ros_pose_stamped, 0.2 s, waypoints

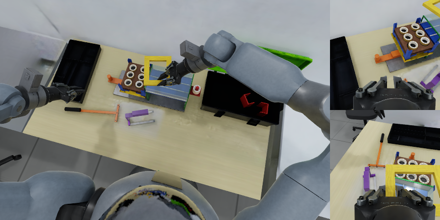R 458 122 236, -19 63 -75, 96 27 -2, 22. L 346 423 232, 54 -20 -82, -34 -94 1, 15. Camera 124 8 948, 30 8 -95, 25 -97 0
right_pose: {position: {x: 0.4582, y: 0.1222, z: 0.2364}, orientation: {x: -0.569, y: -0.744, z: -0.206, w: 0.283}}
right_gripper: {position: 0.0218}
left_pose: {position: {x: 0.3458, y: 0.4231, z: 0.2320}, orientation: {x: 0.939, y: -0.163, z: 0.297, w: 0.055}}
left_gripper: {position: 0.0154}

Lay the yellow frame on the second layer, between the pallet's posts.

right_pose: {position: {x: 0.4648, y: 0.1529, z: 0.2545}, orientation: {x: -0.570, y: -0.743, z: -0.207, w: 0.282}}
right_gripper: {position: 0.0000}
left_gripper: {position: 0.0153}
